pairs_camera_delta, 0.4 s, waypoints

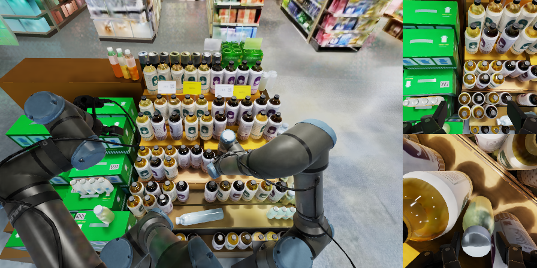R 132 153 1188, 0 48 88, -77 56 -31, 55. L -358 6 708, -1 20 98, 100 -3 1, 88. Camera 1259, 2 -64 -77

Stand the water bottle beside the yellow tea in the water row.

R: position x=+0 y=+6 z=+10 rotation rx=-0.1 ry=+0.0 rz=+0.0 grip=+1
